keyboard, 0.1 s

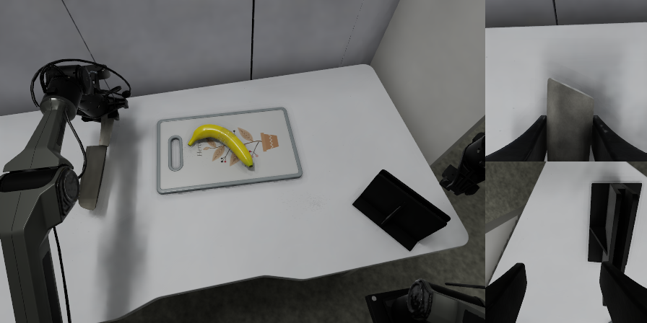R 403 504 268, 14 97 18, -71 23 -66, 59. L -357 647 514, -3 94 33, 99 -2 16, 35. Camera 700, 0 87 50, 100 0 0

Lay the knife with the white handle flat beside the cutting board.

L> w1 x35
